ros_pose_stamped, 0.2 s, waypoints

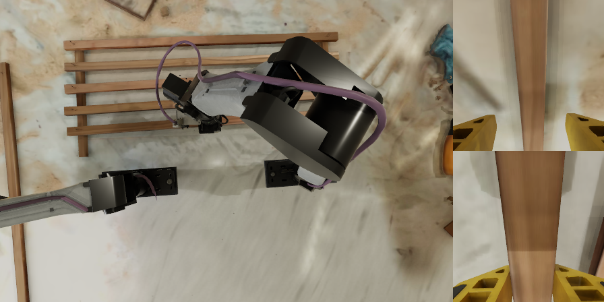R 177 19 60, -2 -4 -100, 100 1 -3, 27. L -37 702 58, -1 -2 -100, 4 -100 2, 52. Camera 57 -1 674, 3 -3 -100, -7 -100 3
right_pose: {position: {x: 0.1770, y: 0.0194, z: 0.0600}, orientation: {x: 0.704, y: 0.710, z: -0.023, w: 0.006}}
right_gripper: {position: 0.0275}
left_pose: {position: {x: -0.0374, y: 0.7023, z: 0.0576}, orientation: {x: 1.000, y: 0.021, z: -0.004, w: 0.009}}
left_gripper: {position: 0.0524}

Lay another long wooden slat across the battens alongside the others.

right_pose: {position: {x: 0.1794, y: 0.0279, z: 0.0606}, orientation: {x: 0.704, y: 0.710, z: -0.006, w: 0.001}}
right_gripper: {position: 0.0000}
left_pose: {position: {x: -0.0366, y: 0.7022, z: 0.0514}, orientation: {x: 1.000, y: 0.026, z: 0.003, w: 0.010}}
left_gripper: {position: 0.0529}
